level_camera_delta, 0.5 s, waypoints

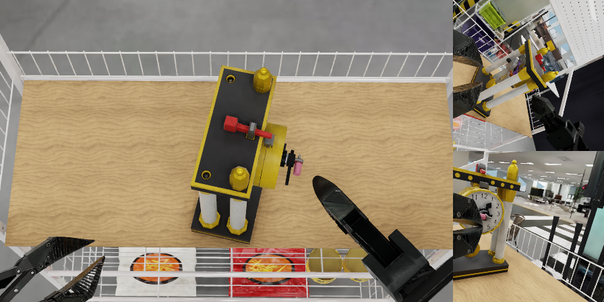R 120 868 281, -59 23 78, 32 95 -4, 0. L -162 838 186, 76 20 62, 50 43 -75, 21. Camera 1025, 0 94 35, 100 0 0

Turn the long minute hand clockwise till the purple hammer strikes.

R493510503512472475500 L500500500500500500501
